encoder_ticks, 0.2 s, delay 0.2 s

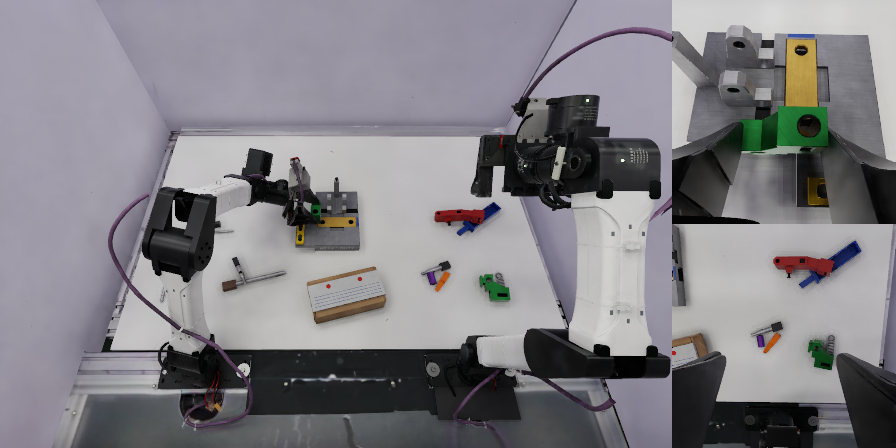R joints -1 80 111 -82 0 -3, 277 -307 343, 63 -1 -78, 0 -100 1, 90. L joints -15 121 78 -13 66 53, 405 61 67, 0 -94 -35, -100 0 1, 65. Camera -109 13 853, 51 -1 -86, -1 -100 1
2032,2953,3309,1116,2044,2014,90,1882,3420,2930,1906,2799,2649,65

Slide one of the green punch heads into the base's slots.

2032,2953,3309,1116,2044,2014,90,1863,3424,2927,1948,2791,2611,24
